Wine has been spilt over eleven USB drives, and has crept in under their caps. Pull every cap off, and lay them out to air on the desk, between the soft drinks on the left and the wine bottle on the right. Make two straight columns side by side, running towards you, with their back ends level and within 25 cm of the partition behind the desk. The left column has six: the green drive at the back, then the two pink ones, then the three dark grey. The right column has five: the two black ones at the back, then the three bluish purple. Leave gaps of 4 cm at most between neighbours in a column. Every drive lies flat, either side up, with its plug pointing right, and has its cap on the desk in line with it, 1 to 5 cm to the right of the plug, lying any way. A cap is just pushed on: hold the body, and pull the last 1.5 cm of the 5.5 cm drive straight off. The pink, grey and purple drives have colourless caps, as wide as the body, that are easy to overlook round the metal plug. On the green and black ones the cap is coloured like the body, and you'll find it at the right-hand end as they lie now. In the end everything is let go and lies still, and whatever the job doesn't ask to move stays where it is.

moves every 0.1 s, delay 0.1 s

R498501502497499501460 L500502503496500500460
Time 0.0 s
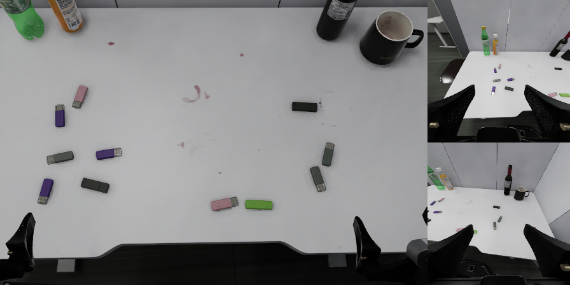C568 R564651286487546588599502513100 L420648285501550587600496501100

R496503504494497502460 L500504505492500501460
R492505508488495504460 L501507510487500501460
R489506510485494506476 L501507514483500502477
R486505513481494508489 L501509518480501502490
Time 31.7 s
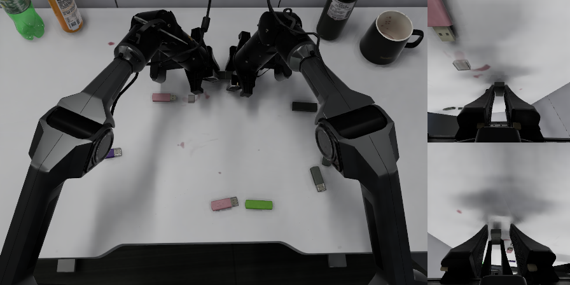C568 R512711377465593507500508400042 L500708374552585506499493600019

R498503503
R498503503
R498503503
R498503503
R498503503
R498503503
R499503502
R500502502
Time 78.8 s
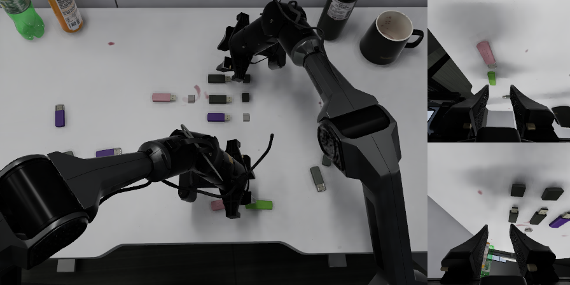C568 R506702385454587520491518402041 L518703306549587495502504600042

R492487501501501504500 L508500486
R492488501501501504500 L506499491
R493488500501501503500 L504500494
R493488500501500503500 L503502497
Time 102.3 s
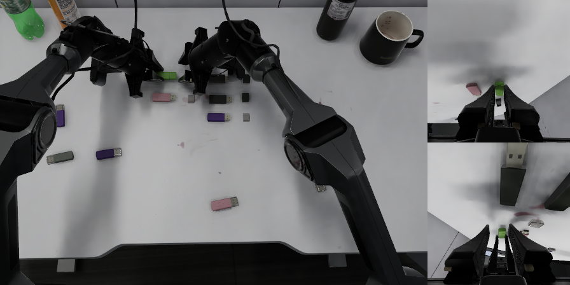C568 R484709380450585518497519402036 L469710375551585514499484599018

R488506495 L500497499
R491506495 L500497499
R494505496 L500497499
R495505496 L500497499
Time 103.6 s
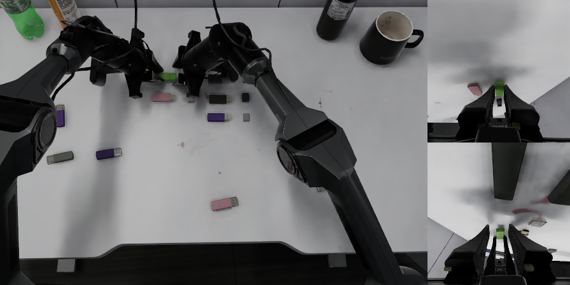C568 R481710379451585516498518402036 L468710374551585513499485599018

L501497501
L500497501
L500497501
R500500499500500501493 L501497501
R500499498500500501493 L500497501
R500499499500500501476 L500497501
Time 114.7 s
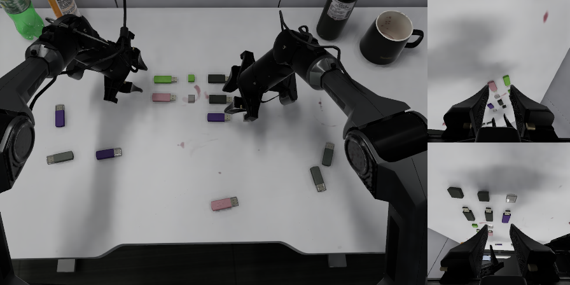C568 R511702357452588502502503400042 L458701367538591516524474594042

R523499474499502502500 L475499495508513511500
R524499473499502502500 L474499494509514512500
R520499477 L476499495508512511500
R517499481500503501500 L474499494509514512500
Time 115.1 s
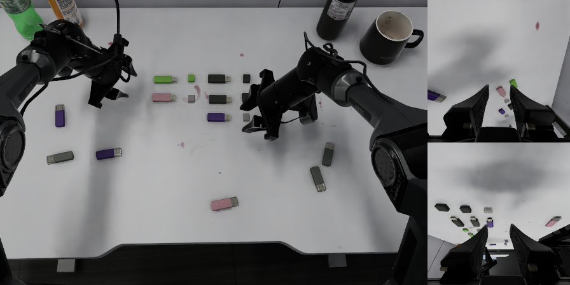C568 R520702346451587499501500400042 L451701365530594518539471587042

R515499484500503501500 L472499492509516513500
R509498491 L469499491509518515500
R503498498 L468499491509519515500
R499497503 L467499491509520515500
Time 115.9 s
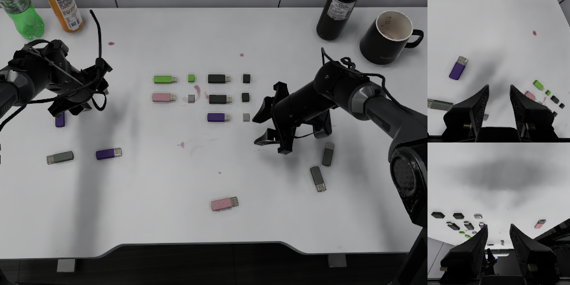C568 R525702340451587499499499400042 L435701358511596524576476561042

R498498504 L468499490507521515500
R499498503 L468499490506521515500
R499498502 L468498491506521516500
R499499502 L469499491505520515500
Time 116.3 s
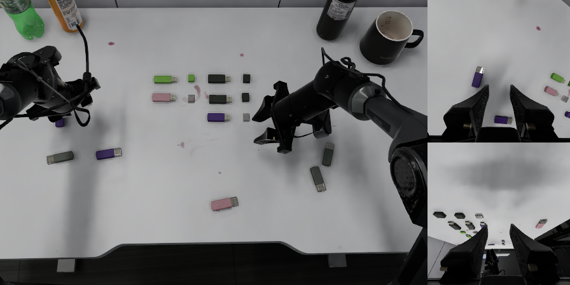C568 R525701341451587500499499400042 L426701354503596527590486541042

L472500492504518514500
L479500495503514510500
L484502497503511508500
L487504498503509506500
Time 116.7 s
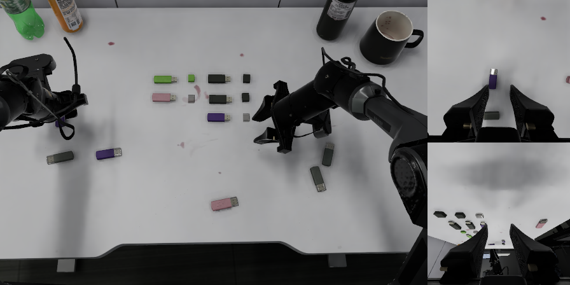C568 R525701341451587500498500400042 L418701351496595530597496525042

L488505499503508506500
L491505500502505504500
L494506502502503503500
L496507502
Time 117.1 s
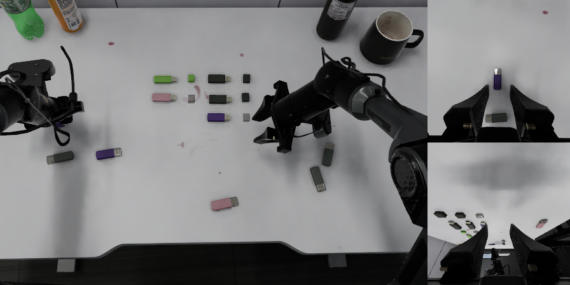C568 R525701341451587501498500400042 L416703350494595532598500518042

L496510501
L497511500
L497508500
L497505500
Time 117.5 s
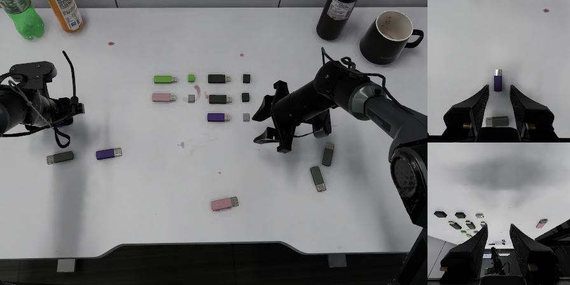C568 R525701341450587501498500400042 L416705350493594533599501517042

L497504500
L497503500
L497504500
L497504500
L497503500
L497503500
L497503500
L497503500
L497503500
L497503500
L498502500
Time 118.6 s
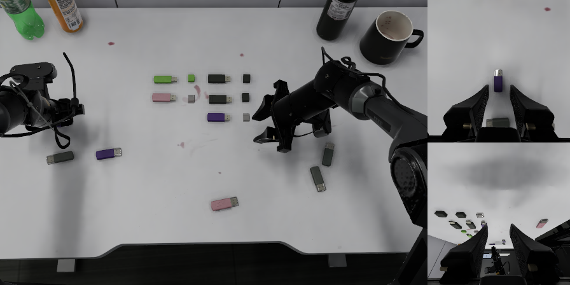C568 R525701341450587501498500400042 L416705350493594533599501517042

hold
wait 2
L499506500
L499510500
L499510499500501499500
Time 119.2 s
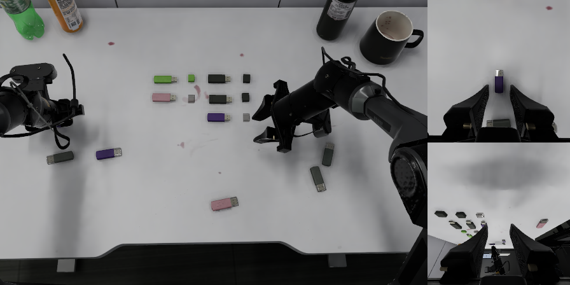C568 R525701341450587501498500400042 L415707351493594533599502517042

L499509499
L500508500
L501508501
L501507500
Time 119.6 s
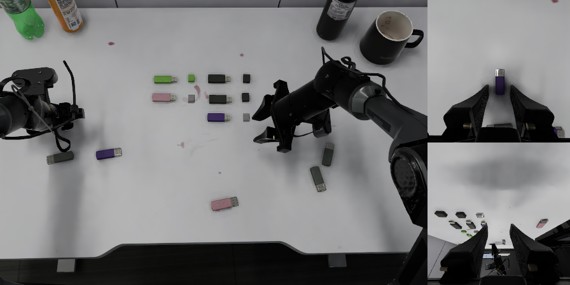C568 R525701341450587501498500400042 L415710350493594533599501516042

L500505500500500500490
L500503500500500500490
L500501499500500500487
L501499499499500500491
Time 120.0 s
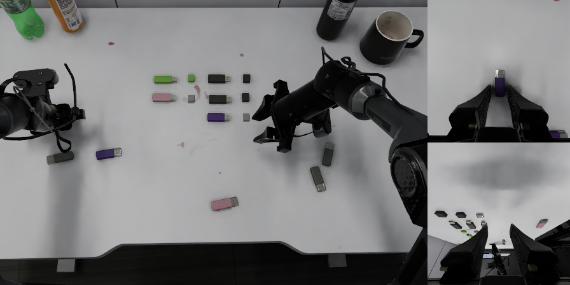C568 R525701341450587501498500400042 L415711351494594534599501516030

L501499498499500500481
L501499498499500500485
L501499498499500500491
L501499498499500500491
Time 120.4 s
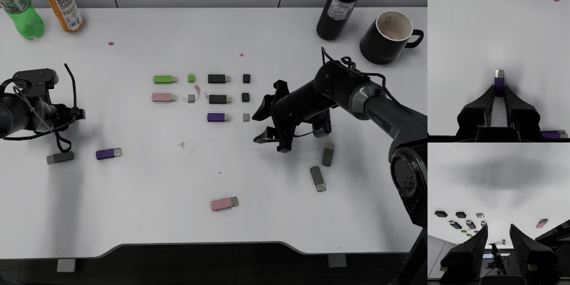C568 R525701341450587501498500400042 L415711351494594534599501516018

L501499498499500500491
hold
hold
hold
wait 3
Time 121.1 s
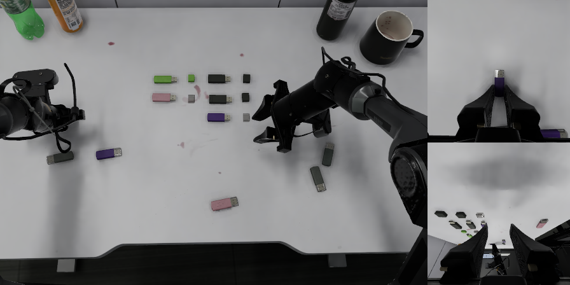C568 R525701341450587501498500400042 L415711350493594533599501516018

hold
L500487501
L500474501
L506468502500504501490
L513468504501508501490
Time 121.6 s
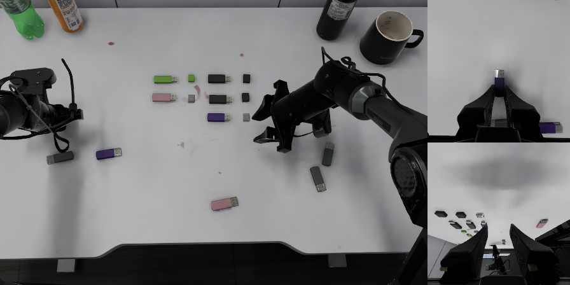C568 R525701341450587501498500400042 L414707349493595531599502517018

L524478503500514501490
L532486502499518501490
L539492501498522501490
L542494501498524501490
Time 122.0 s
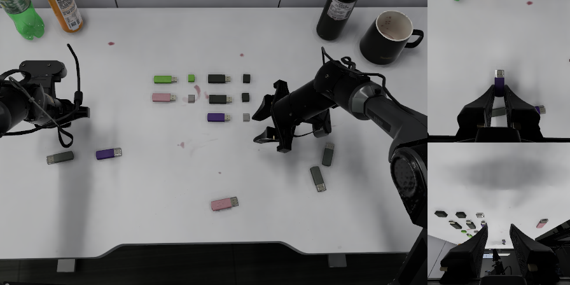C568 R525701341450587501498500400042 L422701348496596529600503502018

L544495501498526501490
L545496501498526500490
L545497500498526500490
L545499499498526500490
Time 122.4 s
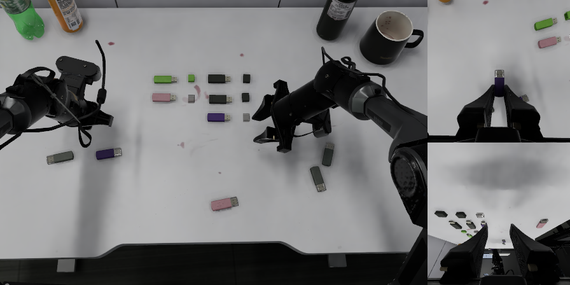C568 R525701341450587501498500400042 L437699348503597526596504473018

L545500498498526500490
L545501498499526500490
L546501498499526499490
L546500498499527499490
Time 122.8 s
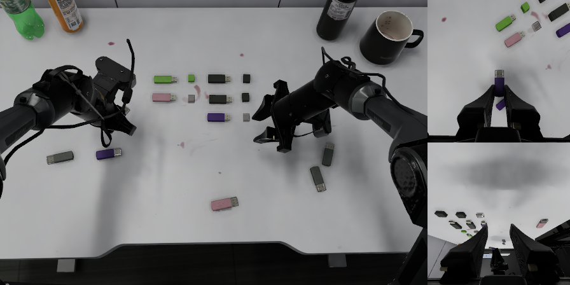C568 R525701341450587501498500400042 L451699346510597521584503447018

L547500498499527498490
L547500498500526498490
L547500498500526498490
L547500497501526497490
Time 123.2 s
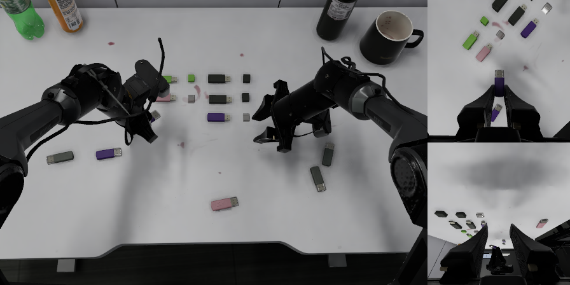C568 R525701341450587501498500400042 L467699345517597516565501424018

L547500497501526497490
L548500497501526496490
L548501496501526496490
L548500496502526495490
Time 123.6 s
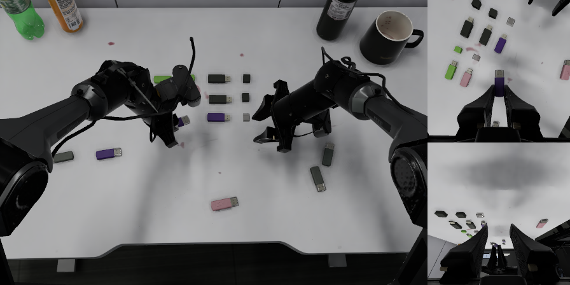C568 R525701341450587501498500400042 L482699344524597511540500409018

L547502496502525495490
L546503496502524495490
L538509497502520495490
L530514497502516496490
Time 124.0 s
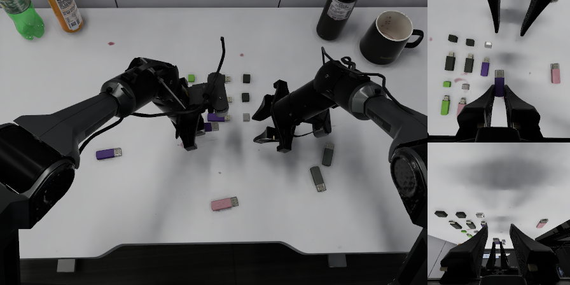C568 R525701341450587501498500400042 L497700342530595505514501401018

R489508500 L518519499501510497490
R481515500 L511519501501505498490
R477519500 L507516502
R478518500 L506512504
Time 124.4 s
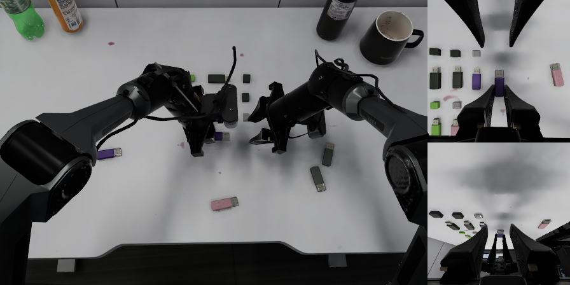C568 R522704341450587500499500400042 L502705340532595500503499400018

R482514500 L505511503
R488509500 L504509502
R490507499 L504507501
R491506500 L503504501
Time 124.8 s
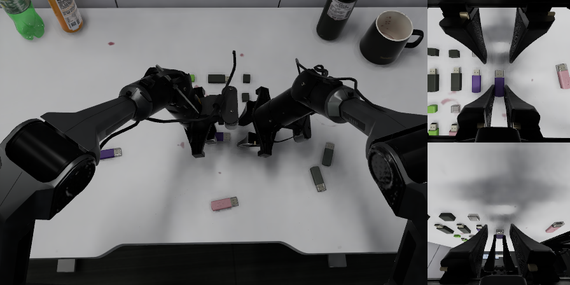C568 R516708342451587501498500400042 L502708341533594501502500400018

R491506500 L503503501
R491506499 L503503501
R491506499 L503503501
R491506499 L503503501
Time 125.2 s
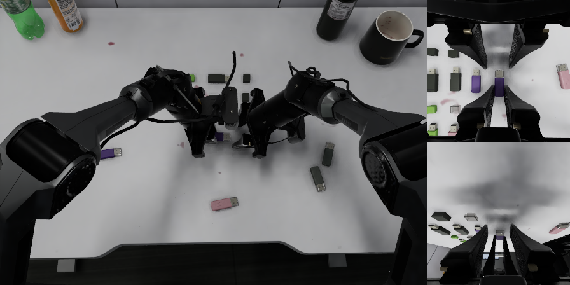C568 R514710342451587501499500400042 L503708341533594501502500400018

R492506500 L503503501
R495504500 L502503500
R497502499 L501502500
R499501499
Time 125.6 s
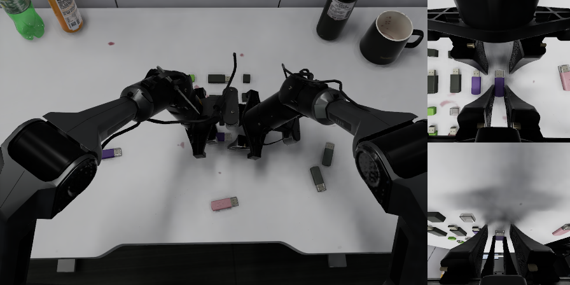C568 R512712342451587501499500400042 L503708341534594502503501400019

hold
R499501499
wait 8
R499500499500500500487
R499499498500500500487
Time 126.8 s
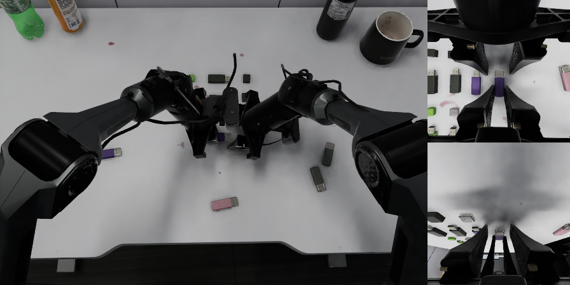C568 R511712341451587501498500400040 L503709341534594502503501400019

R499499498500500500473
R500500499500500500479
R501500499500500500490
R501500499500500500493
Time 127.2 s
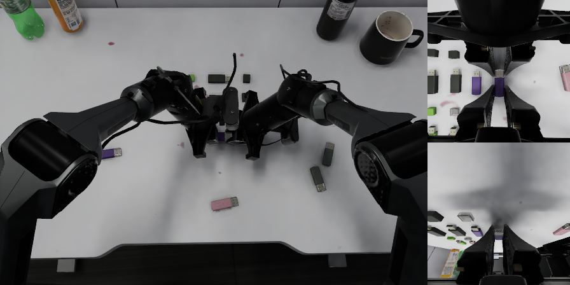C568 R511712341451587501498500400017 L503709341534594502503501400019

R501500499500500500493
R501500499500500500493
R503499499
R506499499
R509500499
R511500498
R515500499
R517500499
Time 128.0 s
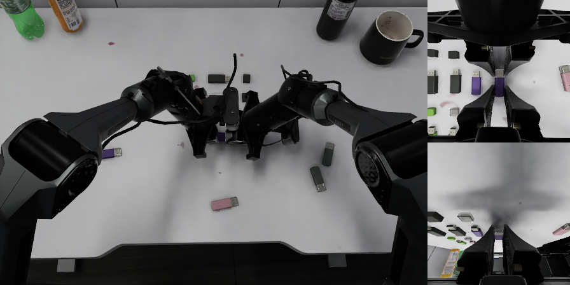C568 R512712341450587501498500400017 L503709341534594502503501400019

R521501500
R523501499 L498501501
R519501498 L498501501
R516501498 L498503500
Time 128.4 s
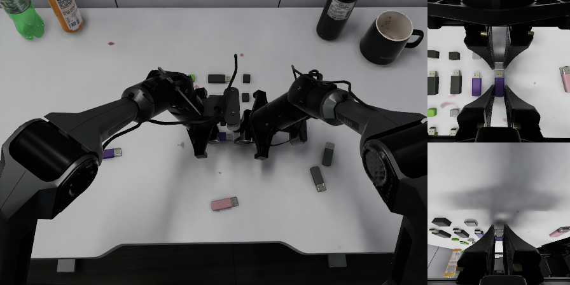C568 R516712342450587502498501400017 L504709341534594503503502400019

R514502497 L498504501
R513502496 L498505501
R512504495 L498506500
R512506494 L498506501
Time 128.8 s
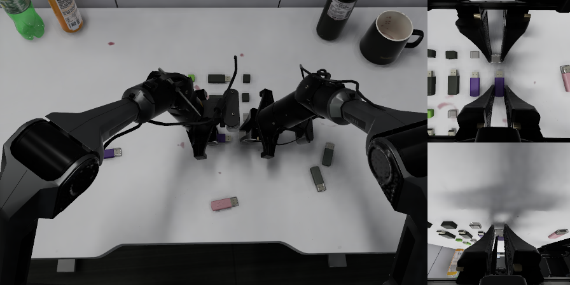C568 R519712343450586503497501400017 L503710340534594502502501400019

R510504494 L499503502
R509502494 L500499503
R508502494 L500498503
R508502494 L500498503
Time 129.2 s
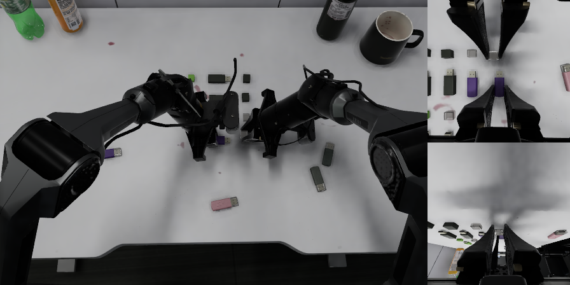C568 R520712343449586503497502400017 L503711340533594501501500400019

R507502494 L500498503
R507502494 L500498503
R507502494 L500498502
R507502494 L500498502
R507502494 L500499502
R505502495 L500498502
R503502496 L500498502
R502502496 L500498502
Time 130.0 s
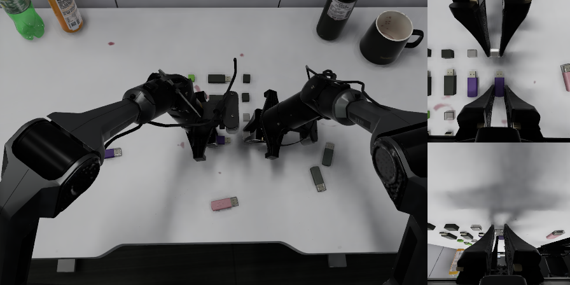C568 R521712342450586503496501400017 L503711340533594501501500400019

R502502496 L500498502
R503502496 L500499502
R503502496 L500499502
R502502496 L501499501
R502502497 L501499501
R501502497
R501502497
R501502497
R501502497
R501502497
R501502497
R501501497
R501501498
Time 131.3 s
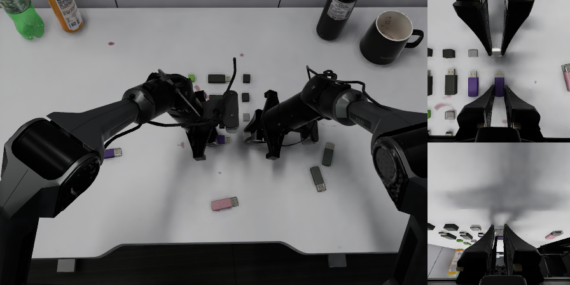C568 R521712342450586502497501400017 L503711340533594501502501400019

R501501498
R501501498
hold
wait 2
R500501499499500500520 L500499500500500500518
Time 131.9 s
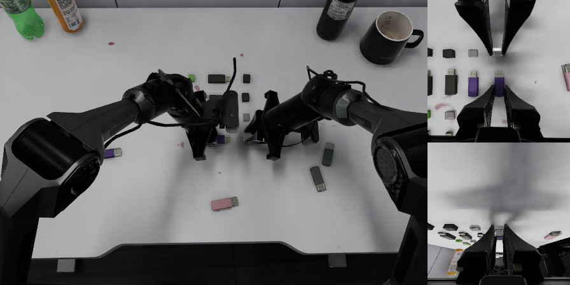C568 R521712342450587502498501400017 L503711340534594501502501400019

R500501499499500500520 L500499500500500500518
R500501500500500500513 L500499500500500500511
R500501502
R500501503
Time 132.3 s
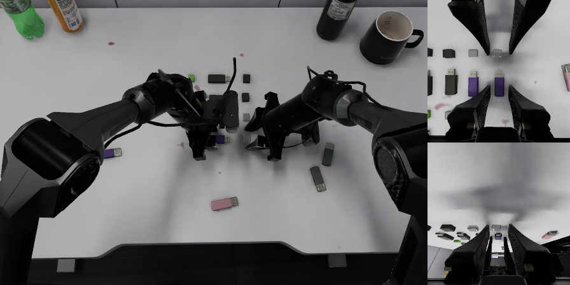C568 R521712340450587501499500400036 L503711340534594501502501400035

R500501503
R499501503
R502488503500502500506 L498487500
R504475503500502500506 L495474500
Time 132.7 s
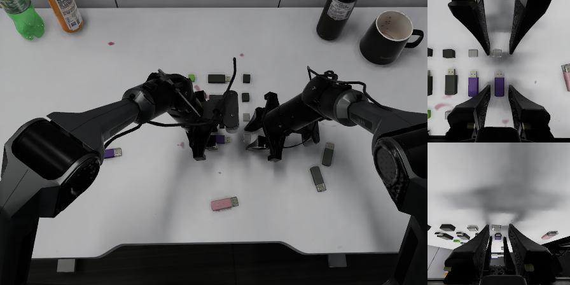C568 R522712340450587500500500400038 L503710340534594502502501400035

R495469508 L495469492500498501506
R483465514501501501500 L495471483499496502506
R469471520 L497484472498494503500
R459477522 L500496462497494504500
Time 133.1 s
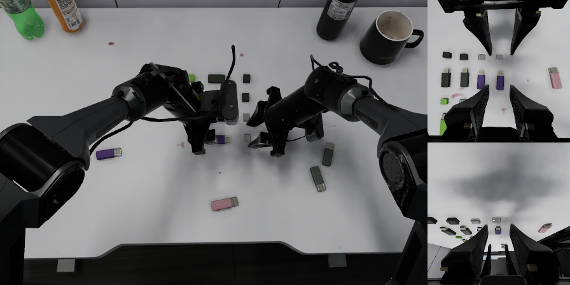C568 R521706341452587499500498400042 L503700339535594505506503400041

R455484521501500502500 L501503461497494504500
R454490520 L502504462499494502500
R454492520501502502500 L503503463501493501500
R453492521501502502500 L504503462501493501500
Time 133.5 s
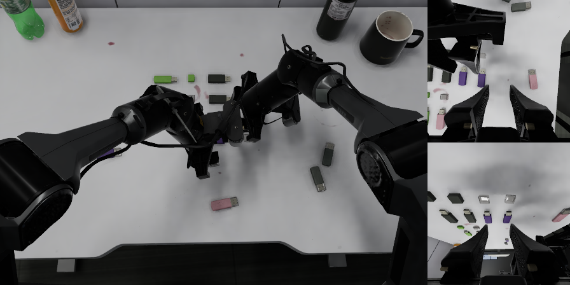C568 R509702347451587499501499400042 L503699327532595504513500401041

R465492516501502502500 L503503473501496501500
R471491513501502502500 L503504472501496500500
R474492511501502502500 L503504471501496500500
R475491512502503503500 L503505469501496500500
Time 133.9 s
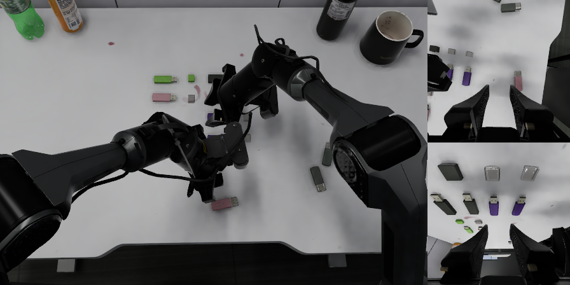C568 R499703351452587499500499400042 L504699316531595506519500402041

R479491509502502503500 L502504477
R485491506502502503500 L501506482501498500500
R489491505502501502500 L500508485
R490491505501501502500 L500509486501499499500
